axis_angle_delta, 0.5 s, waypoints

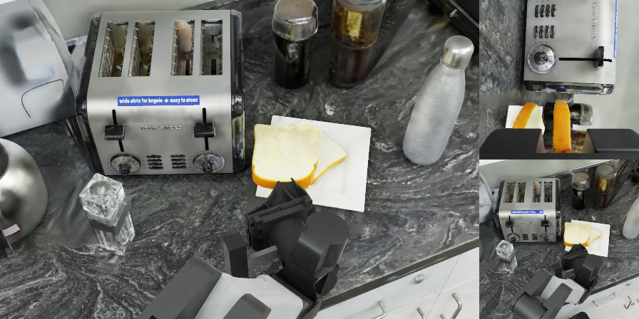R 273 -355 98, 98 -13 -14, 14 -3 99, 9. Camera -192 -15 905, 53 -29 -79, -50 -87 -1

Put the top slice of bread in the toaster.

position: 0.0 2.2 11.1; rotation: 0.90 -0.40 -0.17 31.6; gripper: 0.8
